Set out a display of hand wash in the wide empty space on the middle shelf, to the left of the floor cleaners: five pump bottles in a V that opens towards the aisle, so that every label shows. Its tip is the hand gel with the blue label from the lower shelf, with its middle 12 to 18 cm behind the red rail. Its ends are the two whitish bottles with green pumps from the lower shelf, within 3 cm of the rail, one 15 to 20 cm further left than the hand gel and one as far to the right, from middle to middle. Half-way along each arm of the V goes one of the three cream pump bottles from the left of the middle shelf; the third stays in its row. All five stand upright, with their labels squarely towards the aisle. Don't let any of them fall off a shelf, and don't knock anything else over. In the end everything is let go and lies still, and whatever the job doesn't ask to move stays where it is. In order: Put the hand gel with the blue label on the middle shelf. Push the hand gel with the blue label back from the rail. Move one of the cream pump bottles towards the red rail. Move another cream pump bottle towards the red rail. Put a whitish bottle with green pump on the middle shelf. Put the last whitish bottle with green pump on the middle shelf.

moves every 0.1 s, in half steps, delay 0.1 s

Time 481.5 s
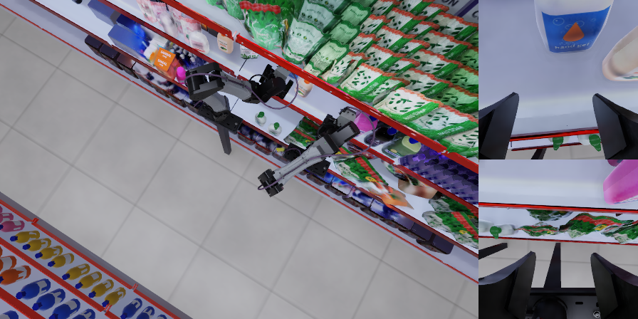C581 R599790327535572560587498451064 L543803398550548572581503441086

L403508556491530496500
L410502548496530493500
L416498542501530490500
L418492534507530487500
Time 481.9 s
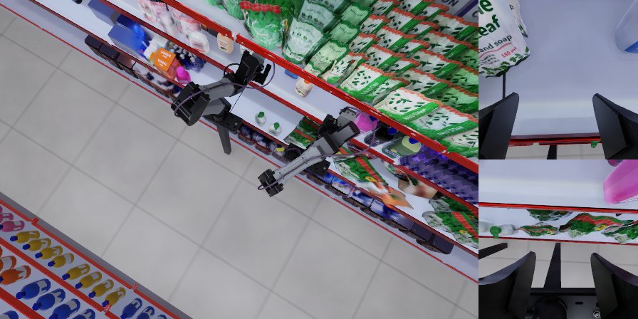C581 R599790327535572560587498451064 L522803413546550573584501446086

L420486533512528484500
L418476529517528486500
L415466529524526485500
L406458529526522485500
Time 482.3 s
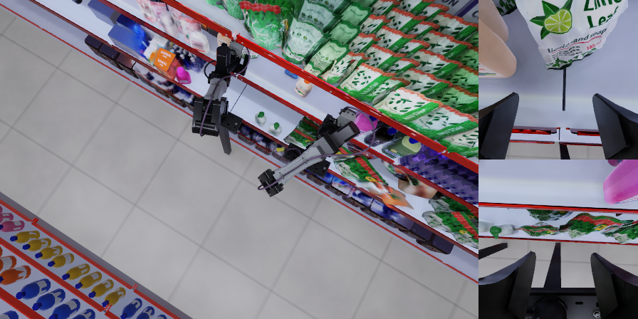C581 R599790327535572560587498451064 L495802423541546579589499455086

L397444536533516486500
L425440546535514490500
L455440555537512496500
L504454548529520498500
